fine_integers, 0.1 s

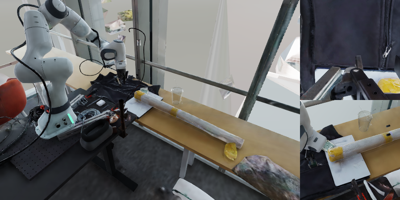R 523 38 146, 0 2 -100, 100 4 0, 44. Camera -316 -898 906, 63 49 -60, 61 -79 0
52299,3839,14565,-21673,-22540,-130,4420

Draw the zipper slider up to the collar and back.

56220,3450,9903,-24649,-19510,-4,4370
